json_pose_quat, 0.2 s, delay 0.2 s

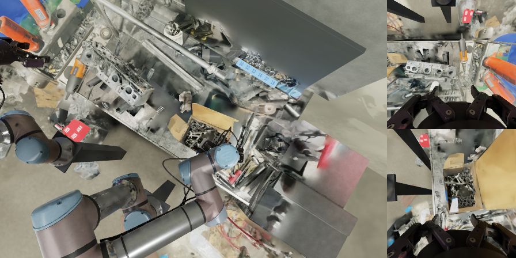R 416 -406 174, 0 1 -100, 100 -7 0, 87. L 371 339 421, 51 -1 -86, 1 100 -1, 88. Camera 362 -325 1170, 10 7 -99, 54 -84 0
{"right": {"position": [0.416, -0.406, 0.174], "rotation": [0.003, -0.730, -0.683, -0.001], "gripper": 0.087}, "left": {"position": [0.371, 0.339, 0.421], "rotation": [0.262, 0.004, 0.965, -0.004], "gripper": 0.088}}

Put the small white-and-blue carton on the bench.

{"right": {"position": [0.419, -0.411, 0.105], "rotation": [0.002, -0.731, -0.683, -0.001], "gripper": 0.088}}
